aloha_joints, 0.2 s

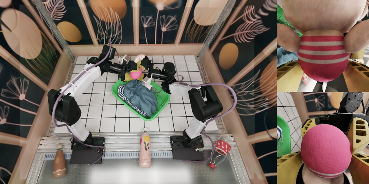R joints 25 102 55 54 -54 -81, 369 -4 271, 22 97 7, 3 -8 100, 92. L joints -23 101 91 -41 57 -42, 337 10 275, -1 -90 -44, -4 -44 90, 79. Camera -111 -2 849, 50 -1 -87, -2 -100 0
[-0.393, 1.767, 1.594, -0.718, 0.990, -0.727, 0.85, 0.437, 1.773, 0.963, 0.946, -0.951, -1.419, 0.99]

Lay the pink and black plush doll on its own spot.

[-0.393, 1.767, 1.594, -0.718, 0.992, -0.727, 0.41, 0.413, 1.756, 0.938, 0.964, -0.995, -1.411, 1.00]
